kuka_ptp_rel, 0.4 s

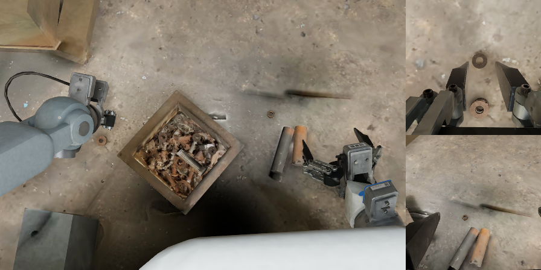R joints -113 72 28 123 12 -14 2, 311 -213 231, 81 13 -57, 16 -99 1, 101. L joints 22 -41 59 -83 -89 25 -27, 430 247 38, 31 -8 -95, -25 -97 0, 29. Camera 106 40 1189, 22 -1 -98, -6 -100 0

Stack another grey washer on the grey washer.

L: PTP_REL {A1 -5.48, A2 2.93, A3 0.04, A4 -12.98, A5 -0.80, A6 10.50, A7 -4.13}
L: GRIP(28.8)
